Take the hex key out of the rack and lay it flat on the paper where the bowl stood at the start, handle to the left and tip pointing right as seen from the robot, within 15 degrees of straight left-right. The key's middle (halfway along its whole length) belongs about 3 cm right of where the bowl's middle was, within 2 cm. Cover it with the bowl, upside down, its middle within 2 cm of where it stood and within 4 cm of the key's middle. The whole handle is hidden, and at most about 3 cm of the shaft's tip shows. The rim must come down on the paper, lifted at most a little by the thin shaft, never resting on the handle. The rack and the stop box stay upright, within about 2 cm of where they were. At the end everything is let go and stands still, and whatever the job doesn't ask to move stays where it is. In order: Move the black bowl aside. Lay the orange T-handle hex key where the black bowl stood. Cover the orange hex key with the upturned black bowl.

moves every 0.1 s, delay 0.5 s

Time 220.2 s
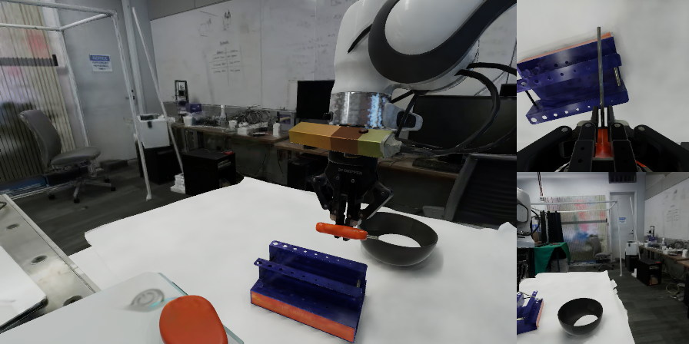C519 R535566349493599487573496431012e632453299

R530520499513498495490
R530520498512497496490
R528521498511496497490
R527522498510496498490
R524525498508495499490
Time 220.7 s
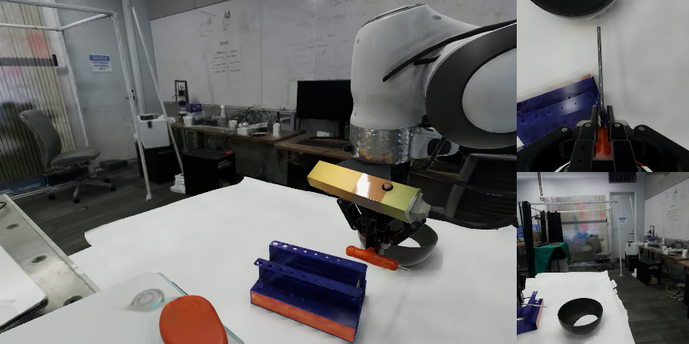C519 R549574349510599510567501426012e633450290

R520526499507495500490
R510519500505495501490
R502518500503494501490
R496517500502494502490
R492519500501494502490
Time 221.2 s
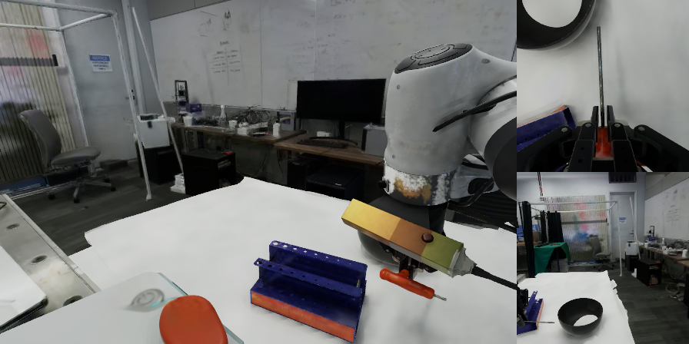C519 R564583347518596521565504424012e633449284

R489516499500494503490
R486516499499494503490
R485514499499493503490
R484514499499493503490
R483513499499494504490
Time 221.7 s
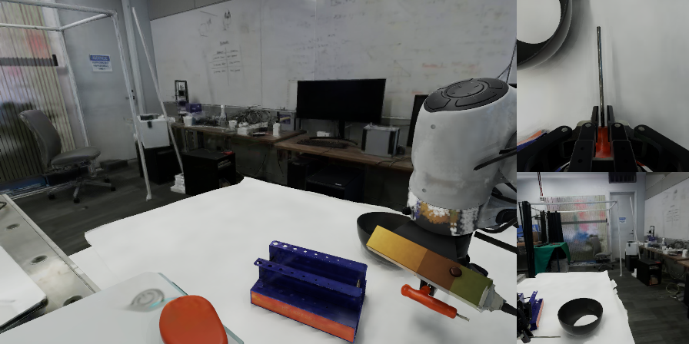C519 R573591347521594526565506424012e634449285

R482512499499494504490
R482512499499494504490
R482510499499494503490
R481509499499494503490
R480507499499493504490
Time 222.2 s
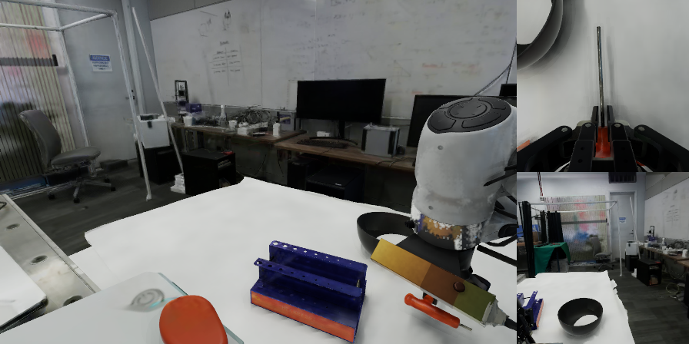C519 R574595347521594526565506424012e633450290

R479505500499493504490
R479503500499493504490
R479503500499494503490
R479502500500494503490
R479502500500494503490
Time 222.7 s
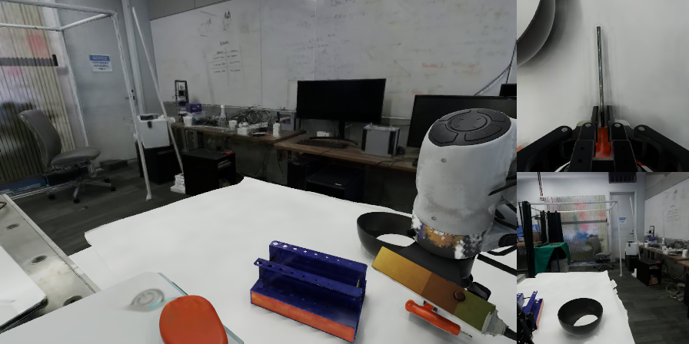C519 R575599347521594526564506424012e633451294

R482502499499495503490
R487502498499496502490
R492501499
R497500499
hold
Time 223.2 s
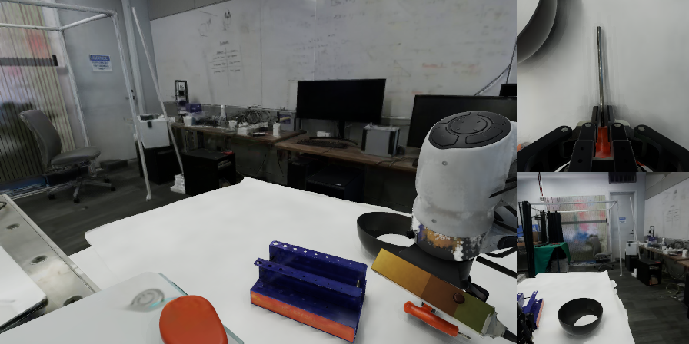C519 R574599347520594526566507425012e633451296

R501498500
R502498500
R502498501
R502498501
R502498501
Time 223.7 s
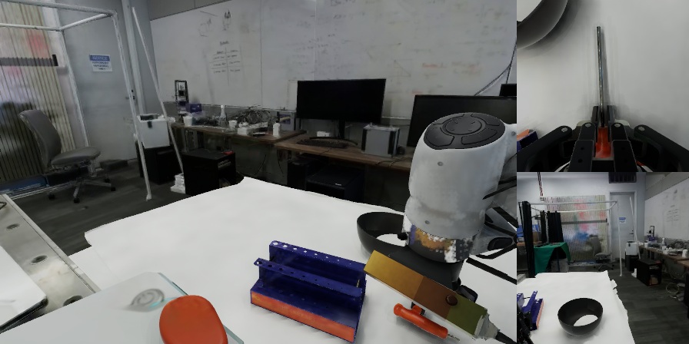C519 R570600347517595526568508427012e633452299

R502498501
R502498501
R502498500
R502499500
R502500499
R502500499
R502501498
R502501499
R502501499
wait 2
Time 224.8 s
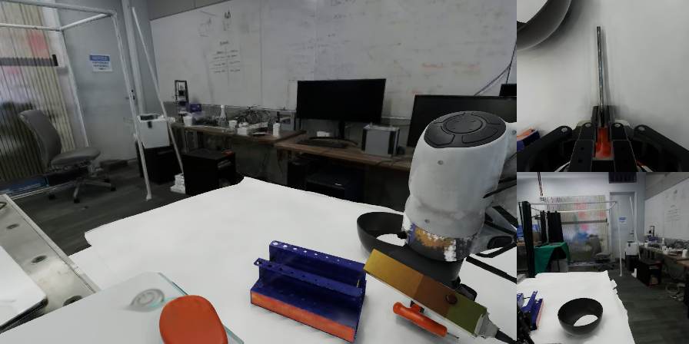C519 R569600347516595527569508428012e633452298

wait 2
R500499500500501500520
R500499500500501500520
R500499500500501500520
R500499499500501500510
R499487498499502501500
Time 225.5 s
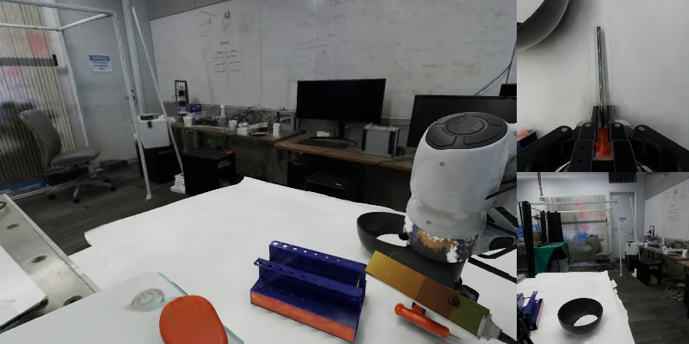C519 R570600347517595527569508428012e633452298

R498475497499503501500
R497460498500503502500
R499450500502504502500
R504449503503507502500
R507452505503509502500
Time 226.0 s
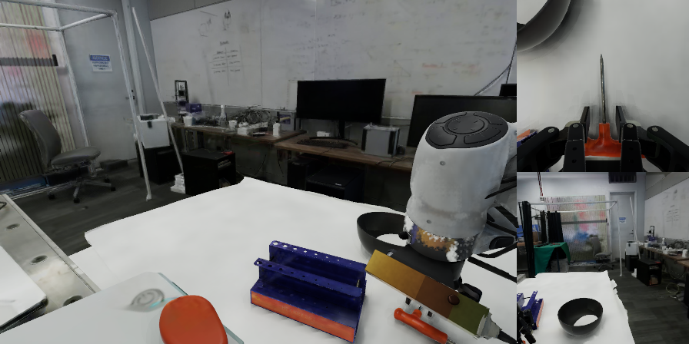C519 R570599347517595526568508427033e633452296

R511464510501513503500
R513475515499516505500
R516487520497520506500
R516495522496522507500
R515499523495523508505
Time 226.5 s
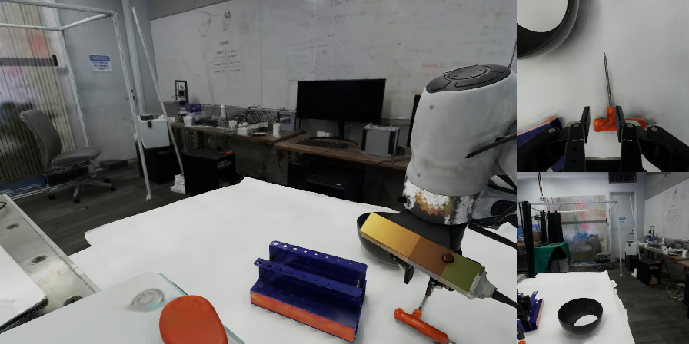C519 R567586347513596523562510422032e634449281

R513500525495525509505
R509500526496525510506
R507501527496525511500
R504502526496522510500
R503504523496518508500
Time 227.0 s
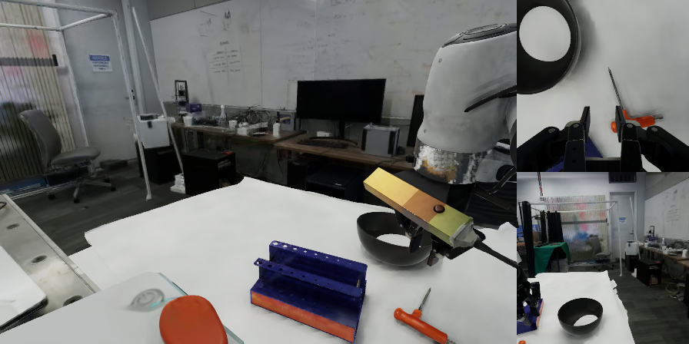C519 R571577353510597521543515411033e637449272

R500505518496514506500
R498506515497510504500
R496507513497507503500
R496507513497506503500
R497507512497505502500
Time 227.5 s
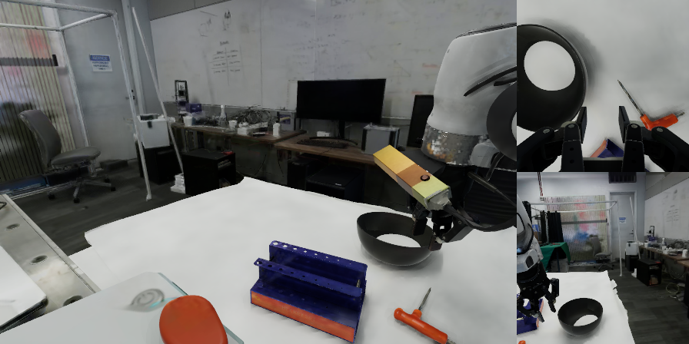C519 R577576363503599516515516402040e637448274

R497507513497504502500
R498507513497503501500
R498507513498503501500
R498507511498502500500
R497506509
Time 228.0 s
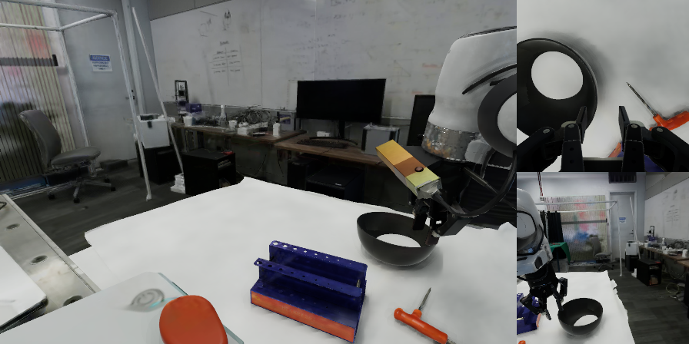C519 R579576367501599516506515401040e637448277

R497506508
R497505507
R498505507
R498505506
R498505505
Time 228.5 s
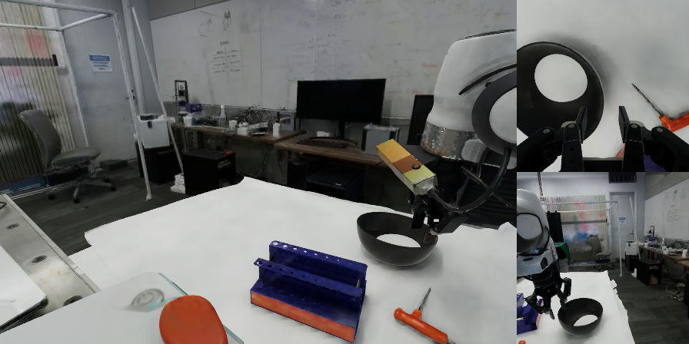C519 R579577369500599515504515401040e637448280

R498504504
R499502502
hold
hold
R501498498
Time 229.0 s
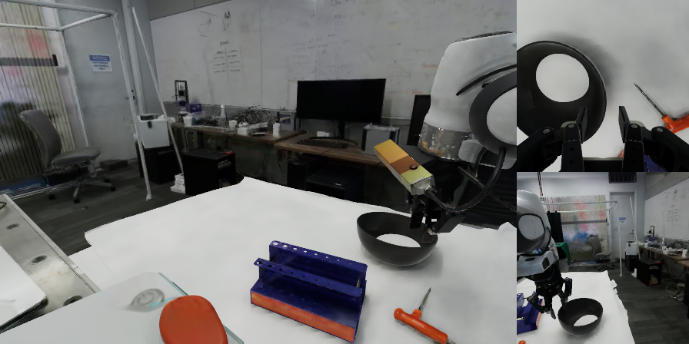C519 R579578370500599514504514401040e637448281

R502498497
R502499497
R502499497
R501498498
R501498498
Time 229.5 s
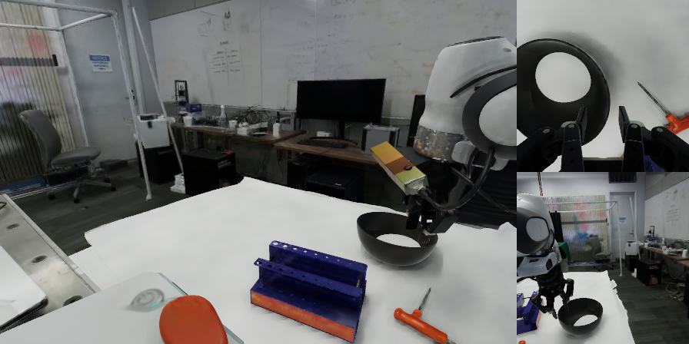C519 R578579372500599513503513401040e637449285

R501498498
R500499498
R500499498
hold
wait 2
R501502499
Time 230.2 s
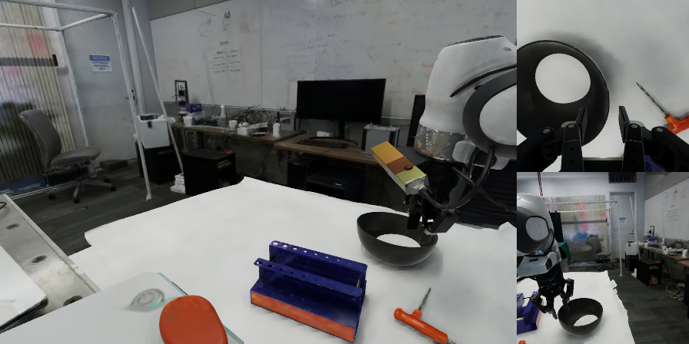C519 R578578372500599513503513401040e637449284

hold
hold
hold
hold
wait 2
R499506501500500501495
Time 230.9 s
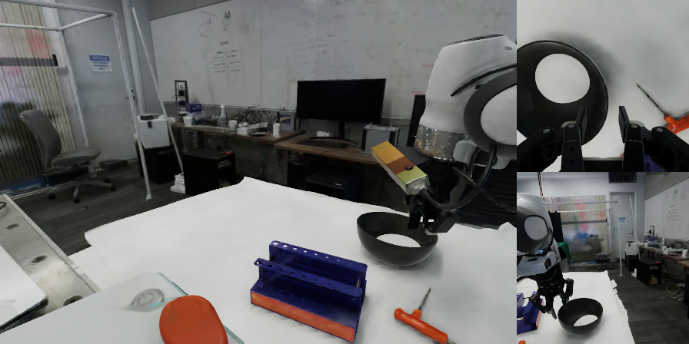C519 R579578371501599513503513401040e637449284

R499512501500500501495
R498518502
R497522503
R497525504
R496526505
R496523505
R495520504
R495516504
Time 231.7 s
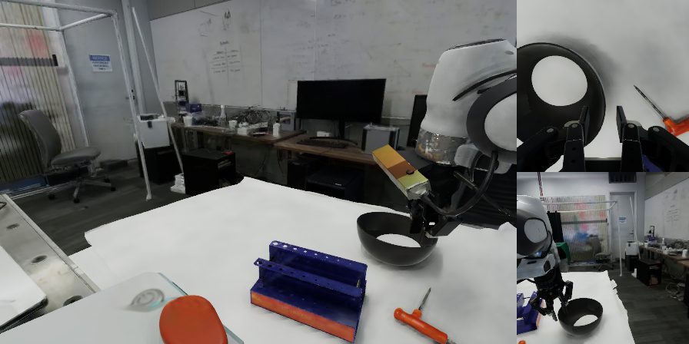C519 R579580370501599513503513401035e637449285

R495513504
R495510504
R495508504
R496506504
R496505504
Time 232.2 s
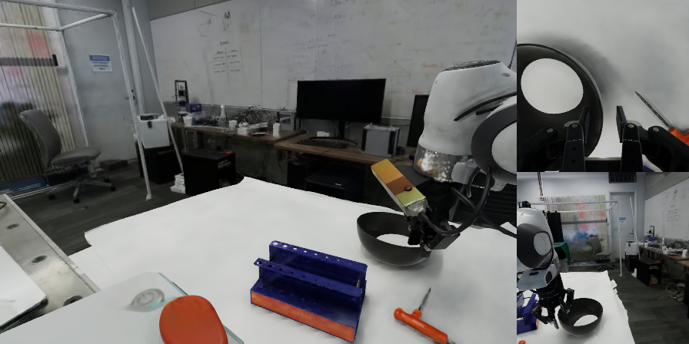C519 R579587370502599513503513401035e637450291

R496505505500500502466
R496504505500500502466
R497504504500500502470
R497503503500500501480
R497501502500500500490
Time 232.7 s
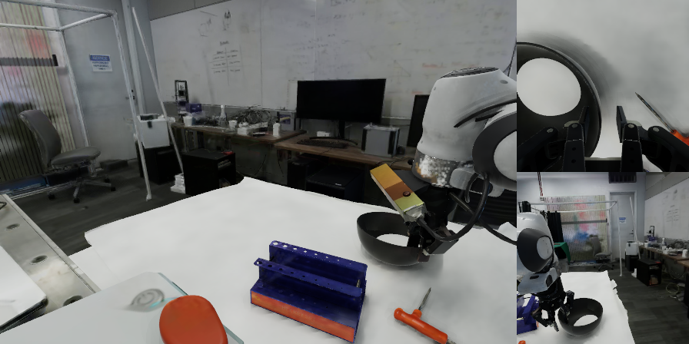C519 R579589370502599513503513401035e637450294

R498500501500500500495
R498497500499500500495
R499495500499500500495
R499488500
R500481499
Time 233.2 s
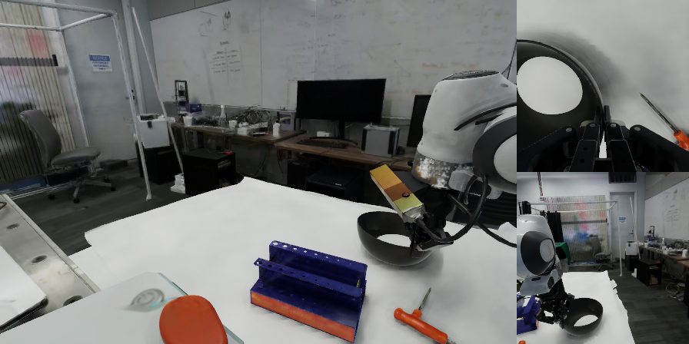C519 R579590371500599514502513401005e638450295

R501476499
R503473498
R504477497
R504482496
R504487495
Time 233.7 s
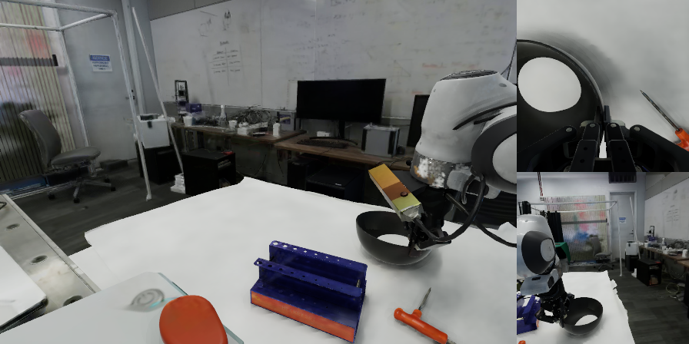C519 R578590372499599514502514401005e638450295

R504491494
R504492494
R504492494
R503492495
R502493497
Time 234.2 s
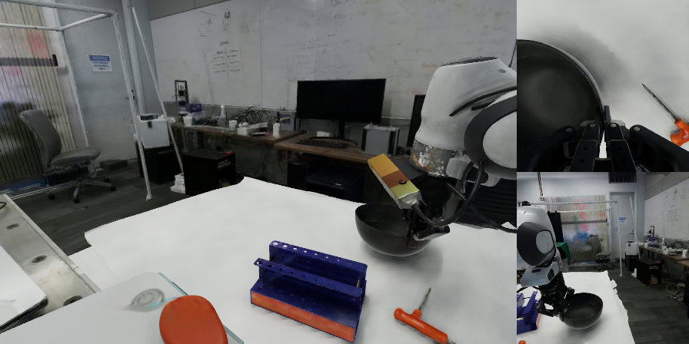C519 R577585373499599514501514401005e637450292

R501496498
R502499499
R502502500
R502503500
R502503500
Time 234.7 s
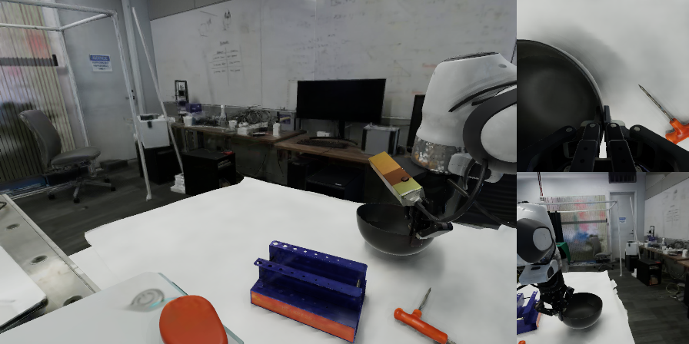C519 R578583372500599513502513401005e637449290

R501502501
R500501502
R499501502
hold
R498501501
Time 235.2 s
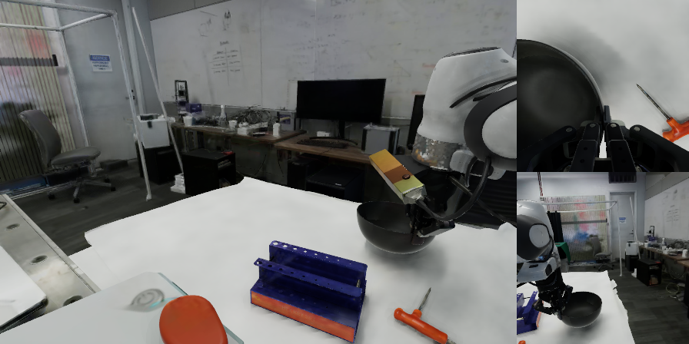C519 R578582371500599513503513401005e637449288

R498501501
R498494495495500501495
R498486489490500501495
R498476481483500501495
R497466478479500500496
R496461476476500500495
R496460475474500500496
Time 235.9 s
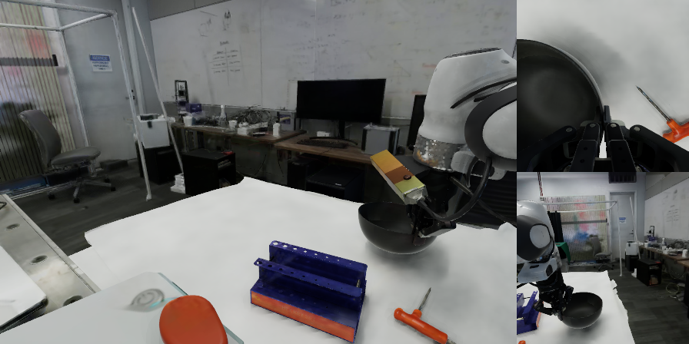C519 R579583371500599512502512401005e637449288

R495462475473501501496
R495465476472501501496
R495469478471501501496
R494472480470501501496
R494476483470502501496
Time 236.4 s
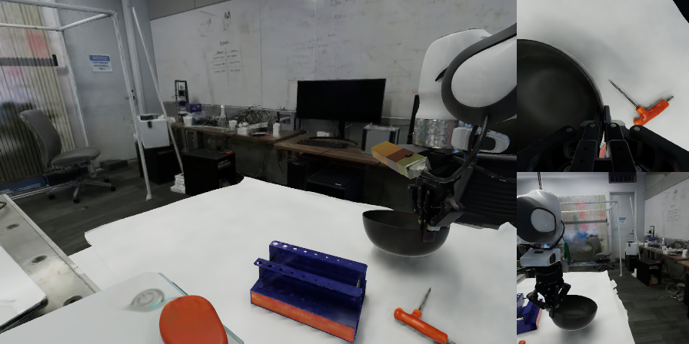C519 R579575363500599489502489401005e638449286

R494478485470502501496
R494480487469502501496
R494481488469502501496
R494483489469503501496
R494484490469503500496
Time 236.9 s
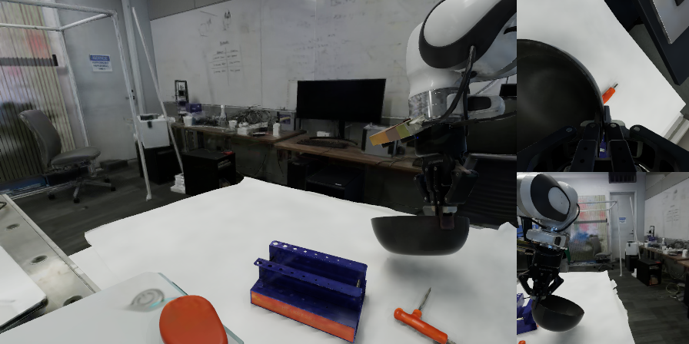C519 R578563352499590457501457410005e639450291

R494486491469503499496
R494487491470503498496
R493489492470503497496
R493490492470503497496
R494491492469502497496
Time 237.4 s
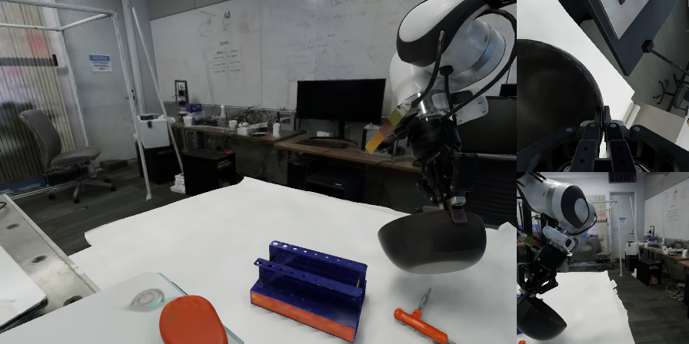C519 R576556345497569428503428430005e639454307

R494493493469502497496
R495496493469502497496
R495499493470501496496
R495502493470501496496
R495505493471500496496
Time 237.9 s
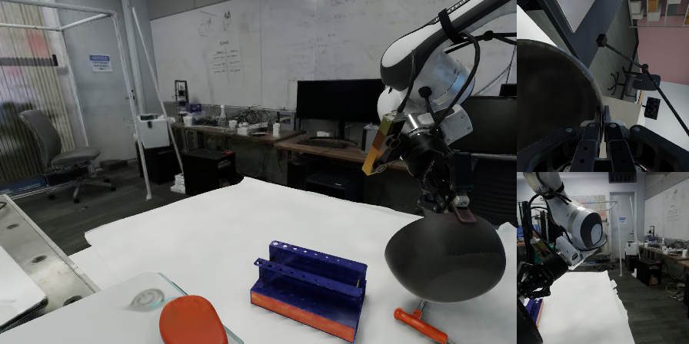C519 R574553338495540408504408460005e640463323

R495509495474500496496
R496512497478499496496
R498508501485499496496
R499508504490498496496
R499507506494498496496
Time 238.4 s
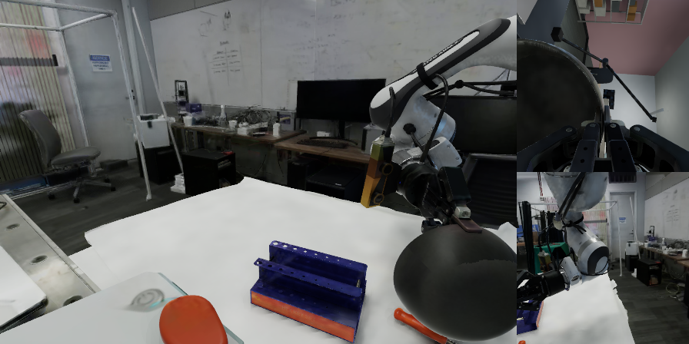C519 R572553332493505400504400495005e640475337

R499505506496498496496
R500505506497497496496
R501506505498497496496
R501507505499497496496
R502506505499497495496
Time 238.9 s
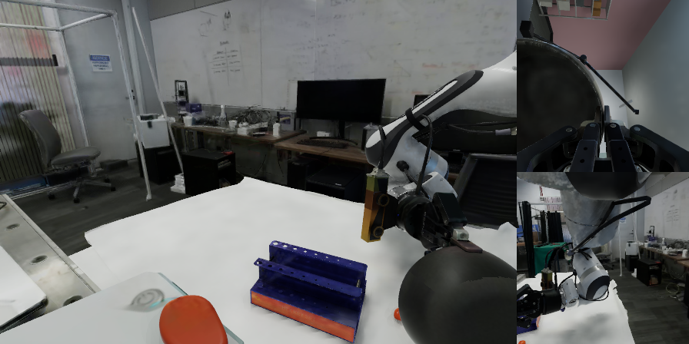C519 R571559329491483402505401516005e640487346

R502507505499497496496
R503509504500497495496
R502508504500497495496
R502508504500497495496
R502508503500497495496
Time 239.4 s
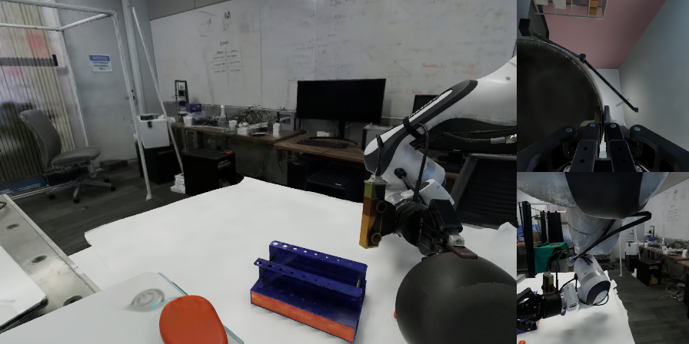C519 R570561329491481402506402519005e639490348

R502508503500497495496
R502508503501497495496
R502508503501497495496
R503508503501497495496
R503508502501497496496
R504508501501498497496
R504507500
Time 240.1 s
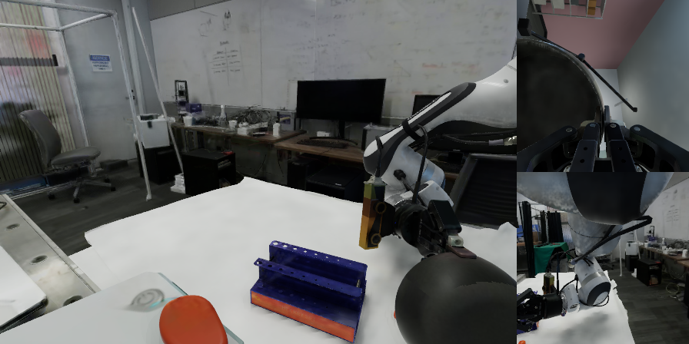C519 R570561330491480402506402520005e639491349

R505507500
R505507500
R505507499
R504507499
R505509503
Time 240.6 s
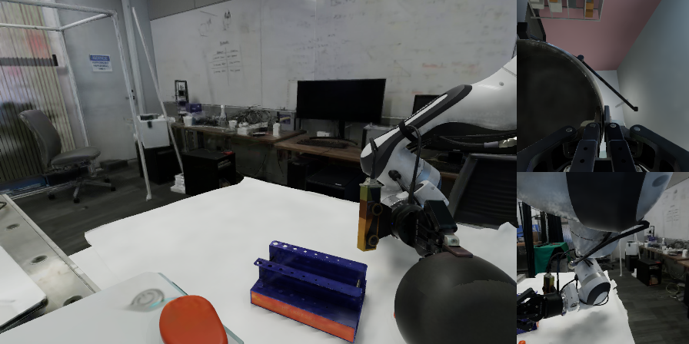C519 R570562331492479403503402521005e638493349

R505512506
R505513511502499499514
R505515514
R505515517503499499500
R503511517502499501494
R502509516503499501493
R502507516502499501500
R502505516503499501500
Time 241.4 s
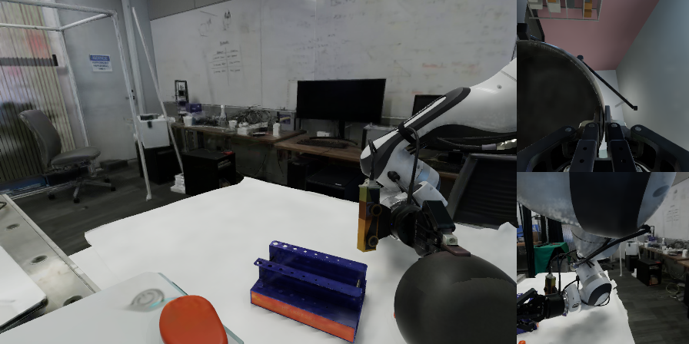C519 R571563332492479403501402521011e638494350

R503504516505499501500
R503501516506498501500
R504500516508498501500
R504501516509498501507
R503502515510498501507
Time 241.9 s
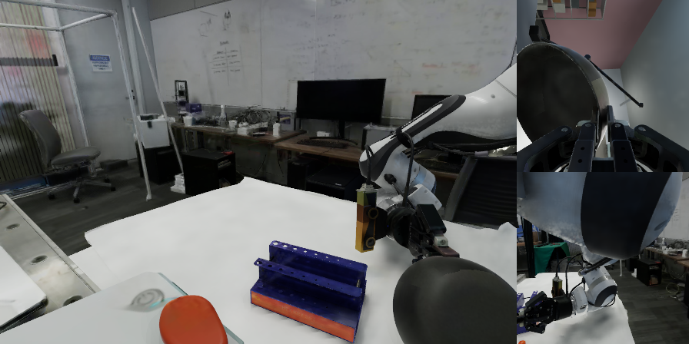C519 R571568338491482402500402519013e638499352

R503503514511499501509
R500502512511500501500
R500503511511500501509
R501505511512500501506
R501506510513500501510
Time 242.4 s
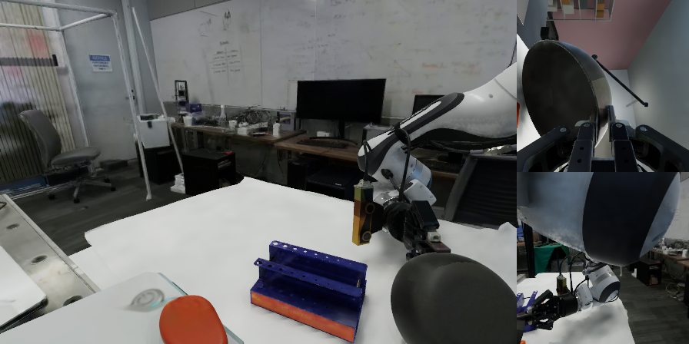C519 R572570343492488401499401512017e638500353

R501507509513500502506
R502507508514499502515
R502508507514499503510
R502509506514499503518
R503509505514499503510
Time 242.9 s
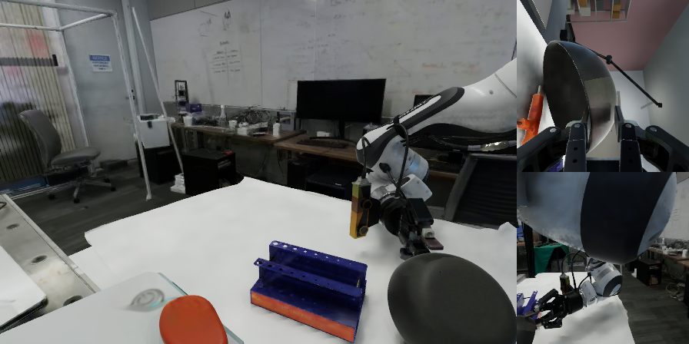C519 R572574348492499400497400501030e637500352

R503510503515499503519
R504510501515499503510
R505510498515499503520
R506510495514498503511
R506511494514498503522
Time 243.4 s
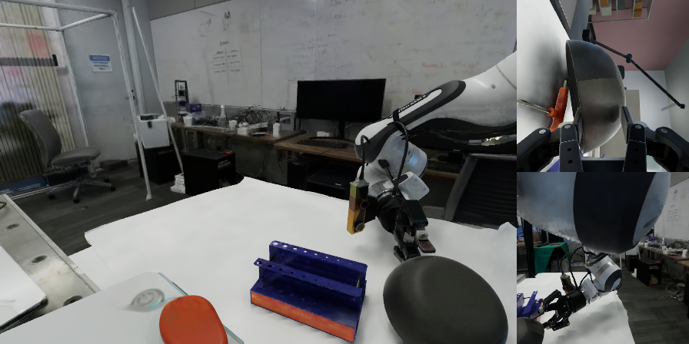C519 R572580352493513401495401487050e636498351

R506513494514498503513
R507507496511498503513
R507500499507498503505
R508500505505499503500
R507499508503499504500
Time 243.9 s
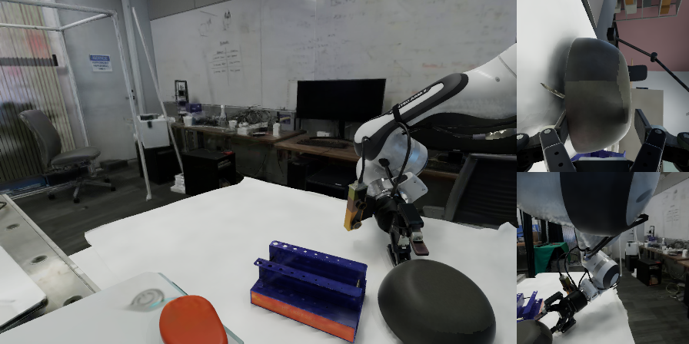C519 R571587354493529405494404471075e635494349

R507498512503499504500
R506497516502499504500
R505492519501499504500
R503487520500498504500
R503476519499498504500
